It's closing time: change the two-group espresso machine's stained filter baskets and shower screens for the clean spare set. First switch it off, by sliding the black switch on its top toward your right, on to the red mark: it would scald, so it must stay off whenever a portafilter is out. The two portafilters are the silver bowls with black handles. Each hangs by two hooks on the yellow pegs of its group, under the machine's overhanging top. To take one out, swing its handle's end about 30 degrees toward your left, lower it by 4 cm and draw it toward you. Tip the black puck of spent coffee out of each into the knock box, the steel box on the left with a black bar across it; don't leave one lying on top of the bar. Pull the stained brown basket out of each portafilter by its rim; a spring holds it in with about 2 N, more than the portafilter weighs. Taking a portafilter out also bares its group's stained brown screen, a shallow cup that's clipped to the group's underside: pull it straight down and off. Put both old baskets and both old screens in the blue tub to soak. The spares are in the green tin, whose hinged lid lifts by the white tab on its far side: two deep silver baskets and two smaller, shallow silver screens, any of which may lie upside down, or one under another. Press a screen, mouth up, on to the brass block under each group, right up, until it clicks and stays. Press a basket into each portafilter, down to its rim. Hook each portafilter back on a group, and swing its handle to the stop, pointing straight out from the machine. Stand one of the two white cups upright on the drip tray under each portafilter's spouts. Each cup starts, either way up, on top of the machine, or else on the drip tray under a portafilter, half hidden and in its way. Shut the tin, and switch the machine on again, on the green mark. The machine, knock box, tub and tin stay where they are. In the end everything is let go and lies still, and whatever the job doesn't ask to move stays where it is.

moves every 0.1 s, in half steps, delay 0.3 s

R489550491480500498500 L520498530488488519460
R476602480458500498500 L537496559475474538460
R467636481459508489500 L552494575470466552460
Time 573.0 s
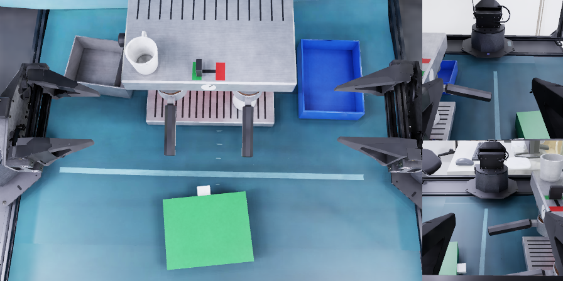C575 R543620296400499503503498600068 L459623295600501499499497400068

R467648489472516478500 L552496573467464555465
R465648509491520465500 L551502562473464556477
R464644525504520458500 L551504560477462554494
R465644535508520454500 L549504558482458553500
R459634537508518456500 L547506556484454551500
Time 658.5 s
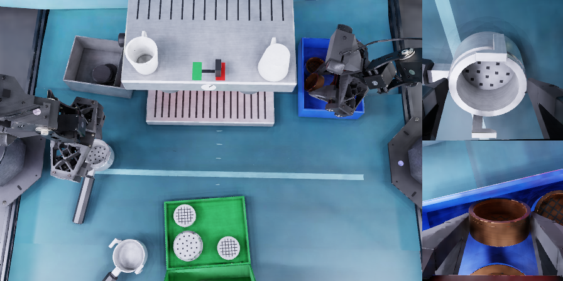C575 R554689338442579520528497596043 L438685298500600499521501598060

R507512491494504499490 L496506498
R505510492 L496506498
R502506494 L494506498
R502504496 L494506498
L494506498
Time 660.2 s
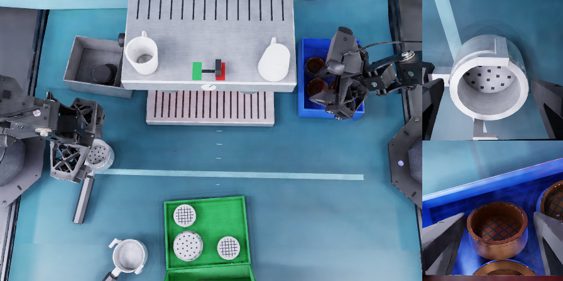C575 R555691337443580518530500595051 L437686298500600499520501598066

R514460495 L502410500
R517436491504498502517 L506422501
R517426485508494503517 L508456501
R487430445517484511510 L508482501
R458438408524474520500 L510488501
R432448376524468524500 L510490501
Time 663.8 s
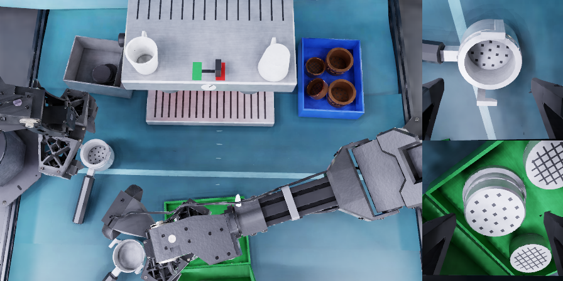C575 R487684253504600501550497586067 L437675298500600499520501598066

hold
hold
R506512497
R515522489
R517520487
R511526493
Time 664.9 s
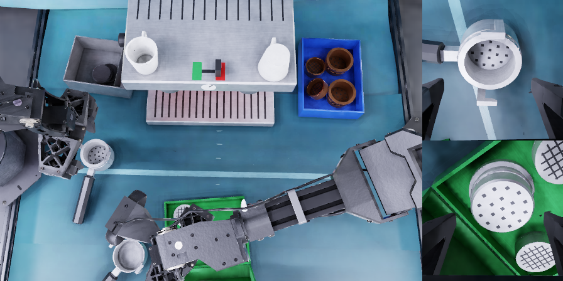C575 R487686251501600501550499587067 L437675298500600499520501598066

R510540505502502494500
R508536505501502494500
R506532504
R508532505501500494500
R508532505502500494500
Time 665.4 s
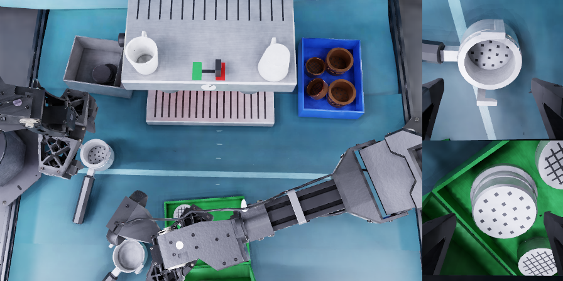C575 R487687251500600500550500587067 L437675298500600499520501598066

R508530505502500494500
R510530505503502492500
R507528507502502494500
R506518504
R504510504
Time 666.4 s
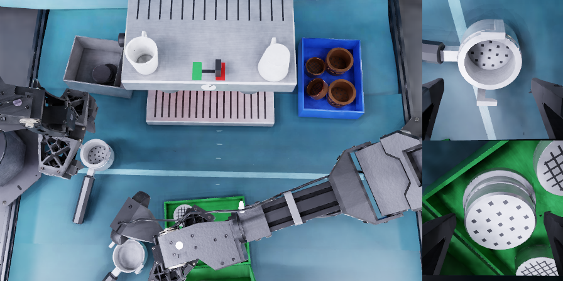C575 R488691251502600501550498586067 L437675298500600499520501598066

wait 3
R500498500498500500460
R498496500498500500460
R500498500500500500460
R500498500500498500460
R500498500500500500460
R500476500 L509492489508524501500
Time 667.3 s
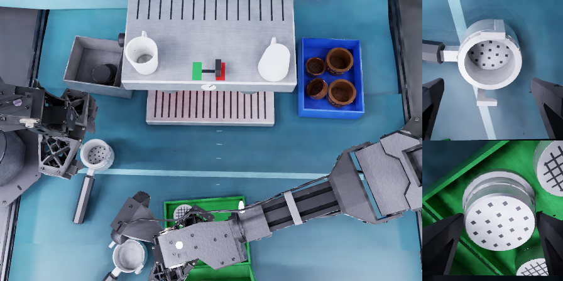C575 R488691251502600501551498586055 L437675298500600499520501598066

R500454500 L518482477518548502500
R496410500 L525474466524566502500
R492370499499498508490 L527474462526570502500
R492364503507492531490 L527474464528568500500
R493376509516486551490 L529472462530568501500
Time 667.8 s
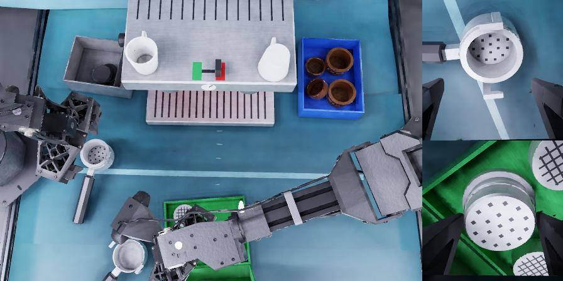C575 R489688252505600502550496586055 L440672295500600507541494591066

R499404510517478566490 L529470462532568501500
R503426506516472568490 L533468463534566499500
R503438508512466569490 L533466461534566497500
R503442514512462567490 L534464459536564497500
R503444512508458567490 L536462457538564497500
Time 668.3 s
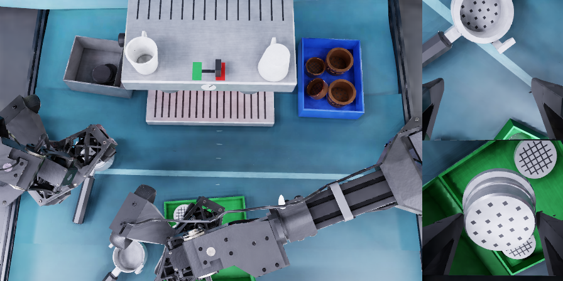C575 R488670254478597509543501590055 L445667287506596526577479560066

R503444510505454565490 L536462455543562496500
R505444508501452562490 L538460453545560494500
R505444512497450558490 L540456451547558492500
R504444518495450558490 L542454449549556492500
R506444519493450558460 L543454447551554490500
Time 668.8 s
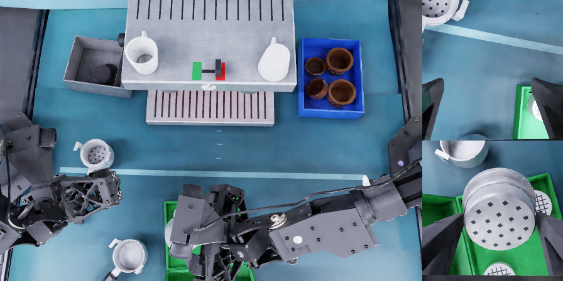C575 R489660257434575501512509599055 L452661278524586545594468510066

R509444515491452557460 L543452445553550488500
R513446511493448558460 L543450443555548489500
R515446511491446555490 L549444444559544487500
R515450511488446553490 L555442444562538483500
R515454511486444547490 L570436454566528479500
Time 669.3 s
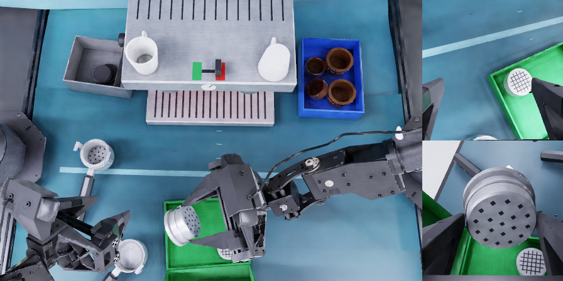C575 R490649260414541469471510595053 L460652267549564560587470461066

R515464513484442543490 L584434459568520478500
R507480507490460527490 L597430468568510476500
R502492502495480514490 L604426475566502473500
R498500496498494504490 L571446492542498479500
R494500496 L534466501519498488500
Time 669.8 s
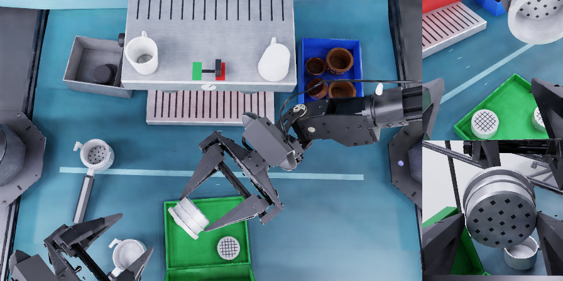C575 R493638263425506434434502575053 L474642256569526568572490431066

R494502498 L510478501505502492500
R494502498 L504482498
R496500498 L502482500
R496500498 L500486500
L500486500
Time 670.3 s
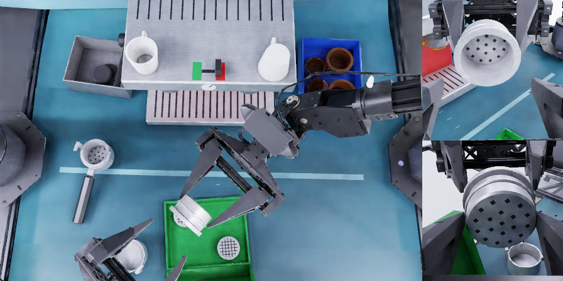C575 R493637263428503430430501572053 L485636254570503571571501430066

L500488502
L500490502
L500492502
hold
hold
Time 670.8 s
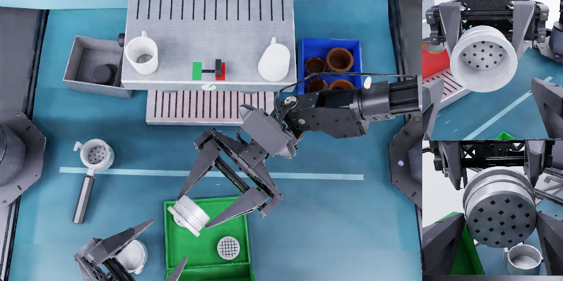C575 R493637263428502430430501572053 L485635254571501571571500429066

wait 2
L507506511498494502500
L512510519496492504500
L510508519496492504500
L513510517498494504500
L513508513
L513508513
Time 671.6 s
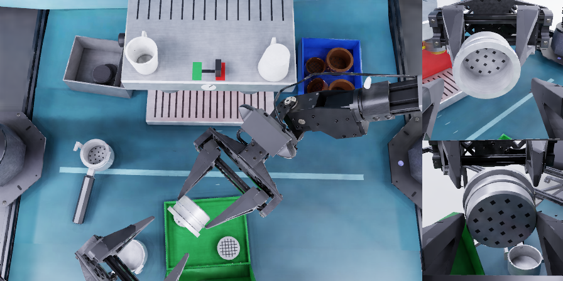C575 R493637263428502430430501572053 L486634256569503572572499431066

L513506513
L513506515
L513504513
L511504511
L507506507
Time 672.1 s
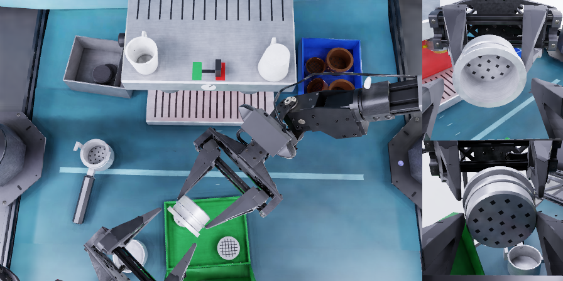C575 R493637263428502430430501572053 L489635259568504573573499432066

L504506502
L502506500
L502506502
L502506502
L502504502
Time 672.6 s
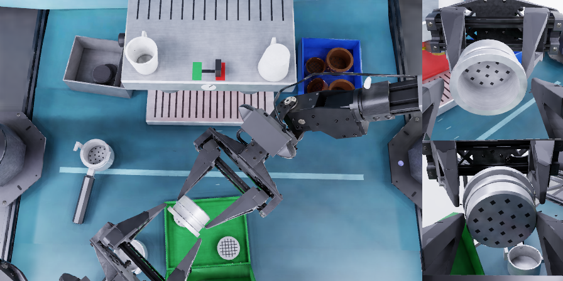C575 R493637263428502430430501572053 L490636260568504573574499432066

L500506502
L500506500
L500506500
L500506500
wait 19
L500500500500500500487
L500500500500500500487
L500500500500500500492
L500498500500500500494
L500498500500500500494
L500500500500500500494
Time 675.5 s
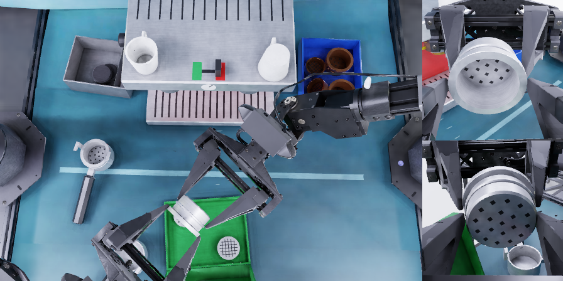C575 R493637263428502430430501572053 L490636260568504573574499432060

L498500500500500500504
hold
hold
hold
R500500500500500500514 L500500500500500500490
R500500500500500500510
R500500502500500500509
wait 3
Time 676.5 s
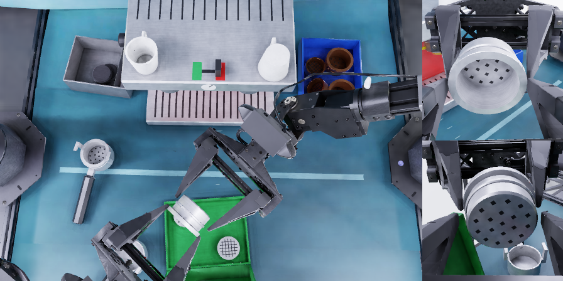C575 R493637263428502430430501572063 L490636260568504573574500432060

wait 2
R517502517
R535498535
R550498552
R553492559
R537494535 L488514495500502524490
R521496516 L479528492502502550490
R510498501 L471534486499506564490
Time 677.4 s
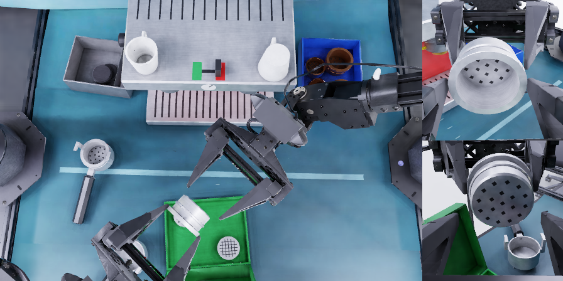C575 R499638270429502430430500571063 L490636260568504573574500432060

R508498499 L468532479492508566490
R506498501 L466532473490514565490
R506498499 L468528473488516565490
R504498500 L468528471487520563490
L468528471483522563490
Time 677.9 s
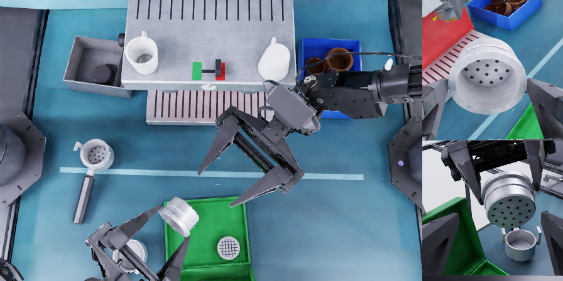C575 R501637272429502430430500571063 L485645260561532572563535431060

L468528473481526561490
L470528475481528559490
L472530478479530556490
L472530480477530554490
L470530477474534552490
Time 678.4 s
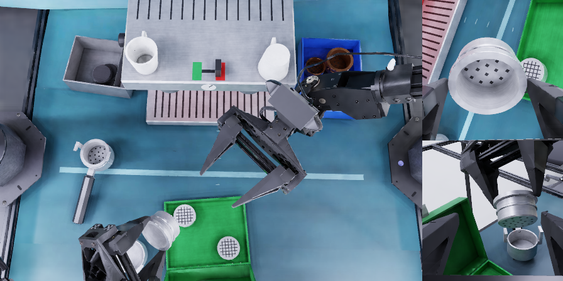C575 R502637272429502430430501571063 L477653255548565559526554420060

L468534477472536552490
L466536477470538550490
L464538477468538547490
L462538475464538543490
L462540473462540541490
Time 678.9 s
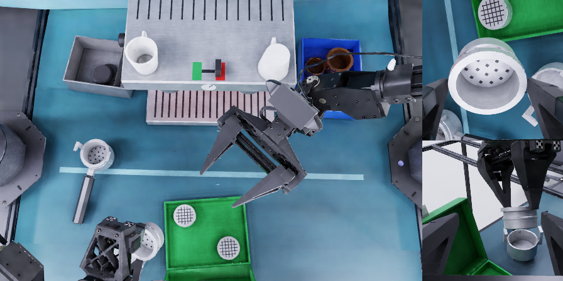C575 R502637272429502430430501571063 L470661251528589537480543412060

L462540473459540539490
L460542471455540536490
L476524478468522521490
L489506485481506508490
L497496486490500499490
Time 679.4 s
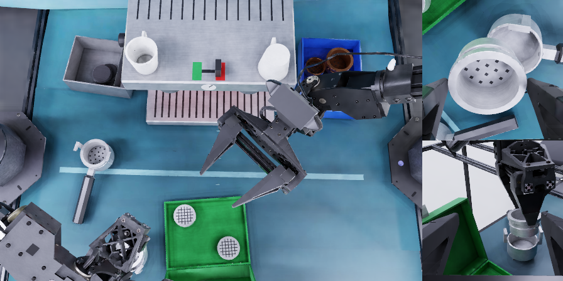C575 R502637272429502430430501571063 L462670248506599512444513418060

L499496490492500497490
L501496490494498498490
L501494492
L501496492
L501498494
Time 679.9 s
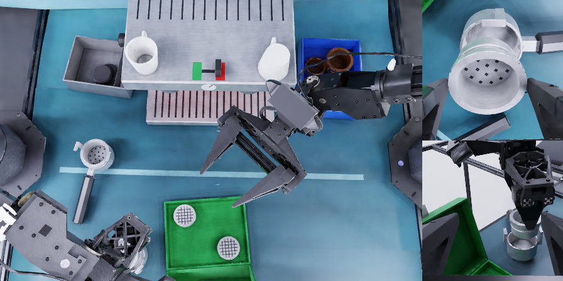C575 R502637272429502430430501571063 L460672247500600502438501421060

L500498498
hold
hold
hold
hold
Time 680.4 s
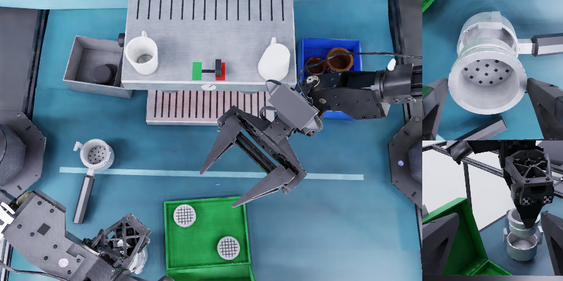C575 R502637272429502430430501571063 L460672246500600500439501421060

hold
R517506507506516480500 L496518504
R537512513509532463500 L490536505502500502490
R551514514510544455500 L494540503
R557518513508550454500 L498536502
R561522517506556456500 L500536500
R565524519503558460500 L500534500
R568524522501560468500 L498526500
R570526526500562472500 L500518502500502500490
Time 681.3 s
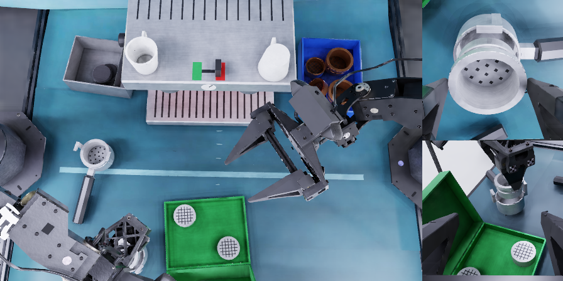C575 R512639276414529457460516590063 L459677246501600500439501421060

R570526526500564478500 L500534502
R572528526498564480500 L500552502
R572526526499562486500 L498544500
R572526526505562492500 L498526502
R572522526516560503500 L498512502
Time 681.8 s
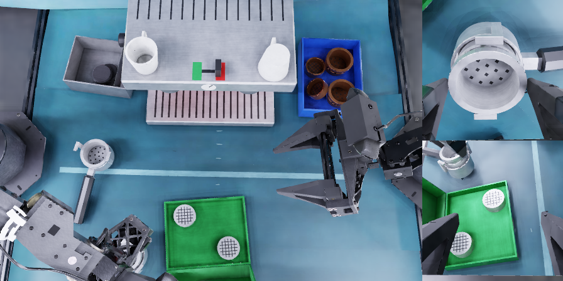C575 R528642281411546499511523597063 L460683246502600499439501421060

R570518526525556510500 L498512502
R566514526541548517500 L498510504
R562512525552544522500 L498512502
R554506521566534526500 L498510502
R547502516574524524500 L498508502
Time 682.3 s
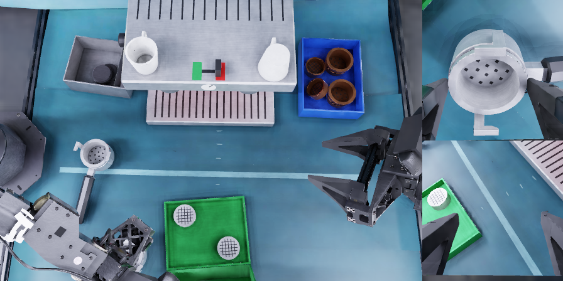C575 R543646286418543537549522584063 L459685246502600499439500421060

R526496506553512516500 L498508502
R508492499529504508500 L498508504
R498494498514500503500 L498508504
R498498496510498503500 L496508504
R496496496508496503500 L496508502
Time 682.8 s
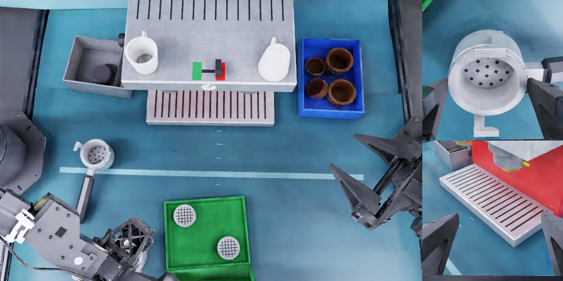C575 R553647291425513565566501576063 L460685246502600499439500421060

R496496496510498503500 L498508504
R496498496508496501500 L498506502
L498506504
L498506504
L498506502
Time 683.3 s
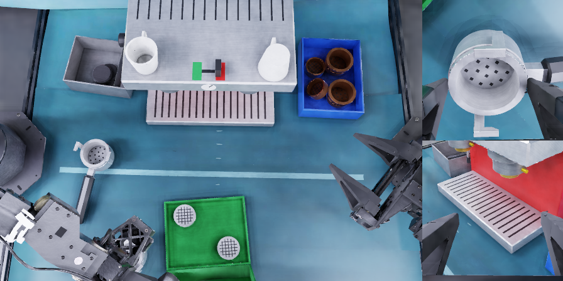C575 R553647290425508565565498576063 L460685246502600499439500421060

L496506502
L498506504
L498506504
L498508502
L498506504502500502514
L498506502502500502509
L498504502502500502506
hold
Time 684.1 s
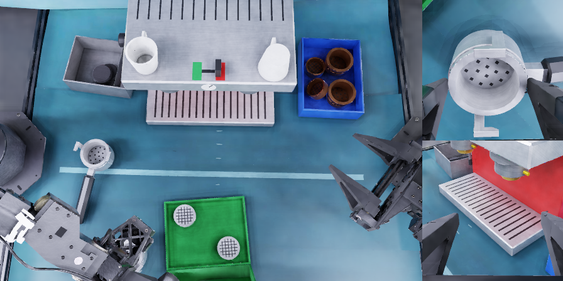C575 R552647290424508565565498576063 L459685246501600499439500421061

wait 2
L504456502500494500500
L510414505500490500500
L533408515496468496487
L552426526495448492487
L563454535497434494492
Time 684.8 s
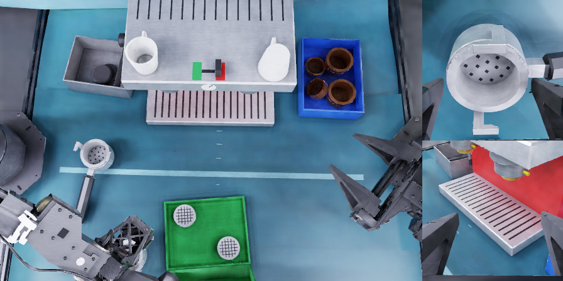C575 R552647290424508565565498576063 L458684247499600501439500421066

L569464534497432494500
L570478526496432496500
L570488522498434498500
L573496516498434498500
L575500510498434498500
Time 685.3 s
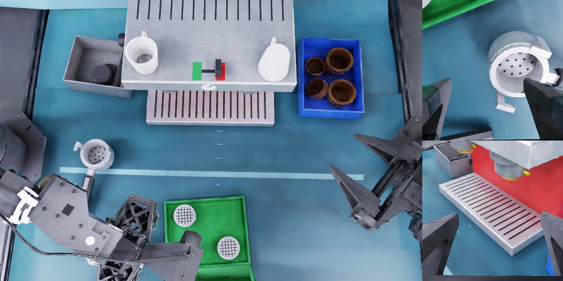C575 R552647290424508565565498576063 L470672253501600500482500402055

L576504508498434500500
L576504508500434500500
L578506507500434498500
L580508505500434498500
L583518495498434498500
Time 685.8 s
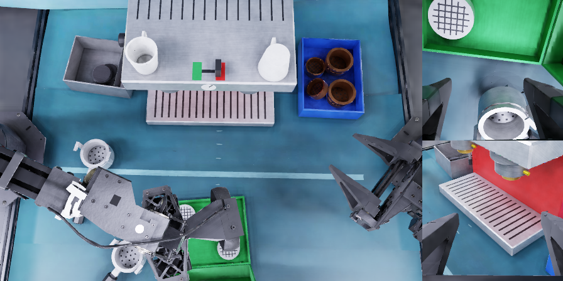C575 R552647290424508565565498576063 L484675256499600500533501406055

L583526491500434498500
L584536477500434496500
L587542467500434496500
L560524477500458496500
L531502489498484496500
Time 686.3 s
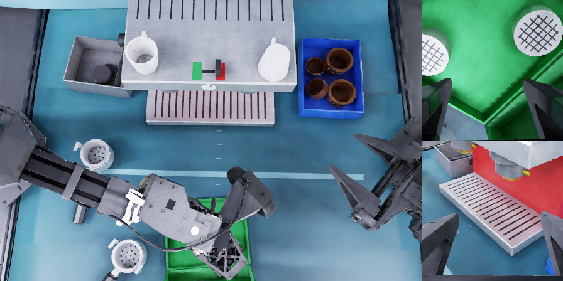C575 R552647290424508565565498576063 L500682255498600501576502435055

L516484495
L512482497
L510484497
L508484497
L508484499
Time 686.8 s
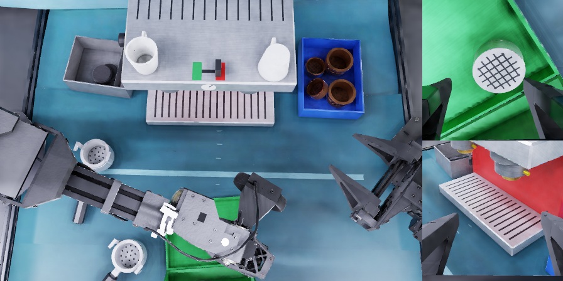C575 R552647290424508564565498576063 L507687252498600500586502450055

L504488498
L502492498
L502494500
L502494500
L502492498
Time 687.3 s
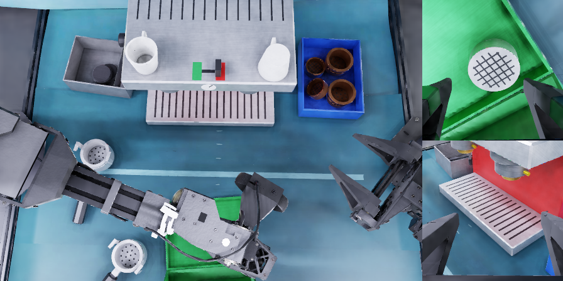C575 R552647290424508564565498576063 L508686252499600500586501450055

L500494500
L502494500
L500496500
L502496500
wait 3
L500506498500488500500
L501510492500476500500
L501518494502476502500
L501528494502484502500
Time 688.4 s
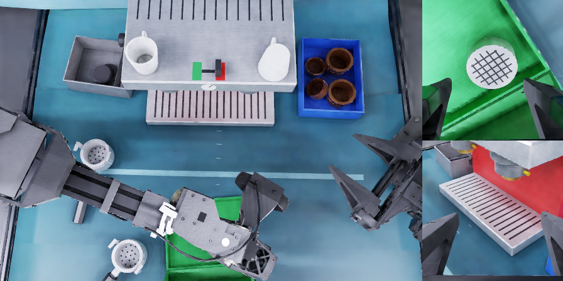C575 R552647290424508564565498576063 L508685252499600500588500452055

L498538496502494502500
L496542498
L492542497
L490544499503500506500
L488548499503500508500
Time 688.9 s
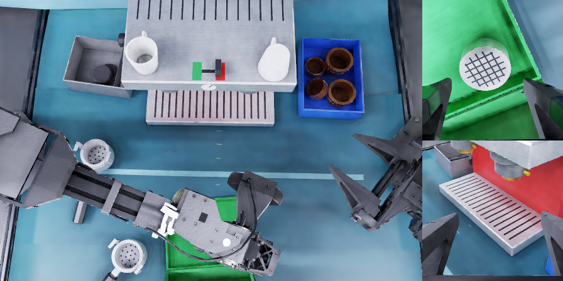C575 R552647290424508565565498576063 L509686251501600499593498463055

L488546499503502506500
L488540499503502506500
L488534499
L490530501502502504500
L488530499
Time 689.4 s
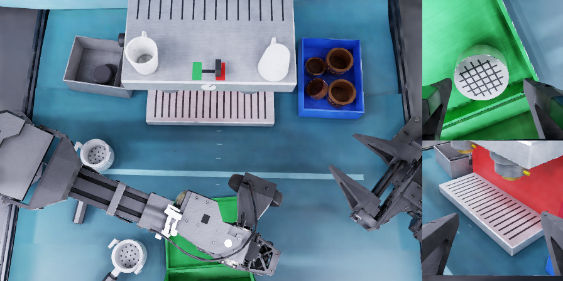C575 R552647290424508565565498576063 L510690251501600499593498464055

L488528501
L488522499501502506500
L490520499
L492514497
L496508498
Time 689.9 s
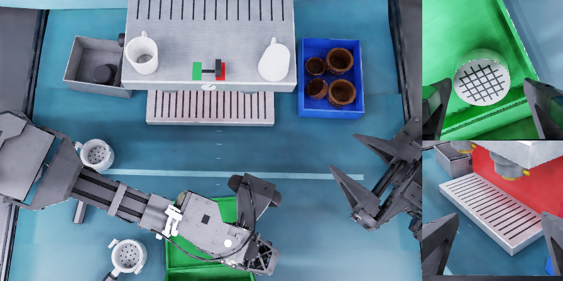C575 R552647290424508565565498576063 L509691251501600499593499464055

L496504500
hold
hold
hold
hold
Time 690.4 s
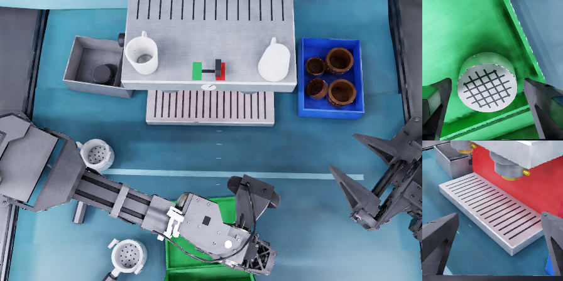C575 R552647290424508565565498576063 L508693251499600500593501463055

R499500494517496483500 L502500500502500498460
R499500490537490469500 L500500498500500498460
R497500486548486460500 L500500500500500500460
R496500482548484458500 L500500500500500500460
R496500482550484458500 L500500500500500500460
R496500482550482460500
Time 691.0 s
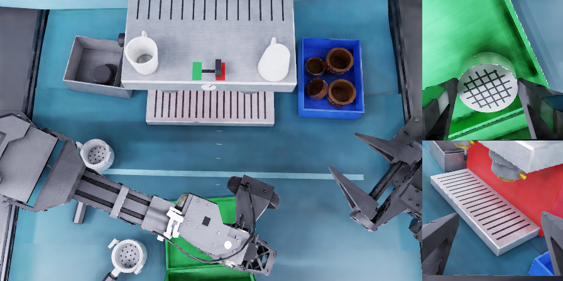C575 R552647289423508563559473576063 L508693251499600500593501463045

R494498481550482460500 L500478500
R495500484552482460500 L500456500
R497500484551484462500 L502408500
R496500482551484464500 L508364499
R496500482553482464500 L499344532499514494490
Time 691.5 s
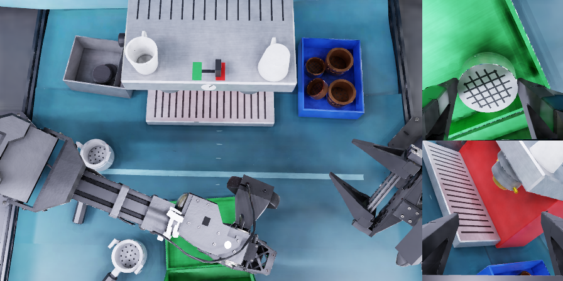C575 R551647286419510558534428560063 L507693252497600501593503463045

R496500482553482464500 L487348563498528496490
R496500482553482464500 L480362599498536496490
R496500482553482464500 L474374624498536496490
R497502484553484466500 L469382634499536494490
R497500484553484466500 L463386631499538494490
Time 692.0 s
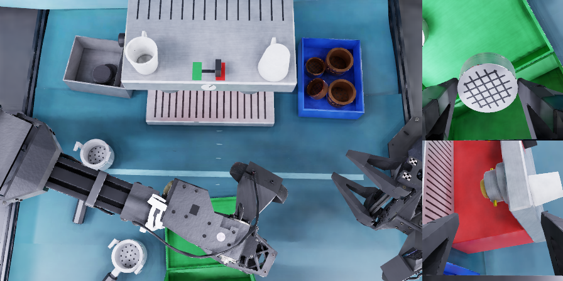C575 R551647284416511554506404528063 L505671256496600501587504450045

R497500484555482466500 L477420586498522496490
R496500482555482468500 L488456545498506496490
R495500484555482468500 L499486514
R496500482555482468500 L500488504
R493500483557484469500 L502486504
